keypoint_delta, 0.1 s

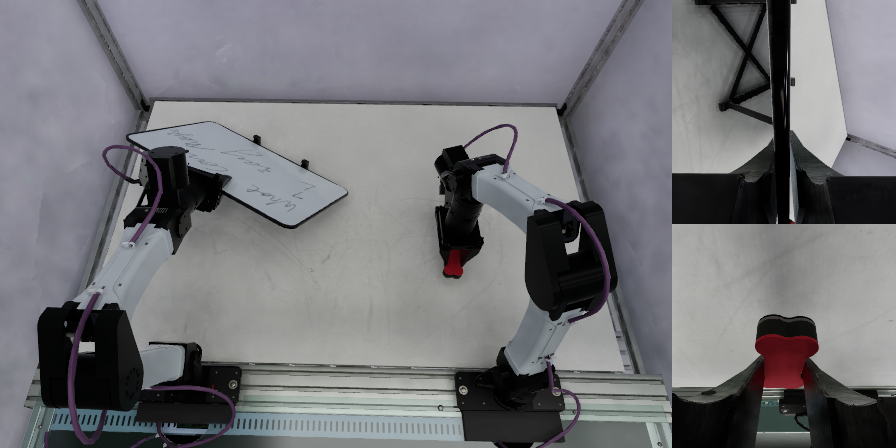R 243 896 426, 1 100 -5, 100 -1 -2, 30. L -233 780 552, 7 56 82, 34 -79 51, 5. Camera 960, 0 87 50, 100 0 0

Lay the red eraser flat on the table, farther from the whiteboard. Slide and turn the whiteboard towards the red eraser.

R520499490528500505468502514 L536499518466491505472484511
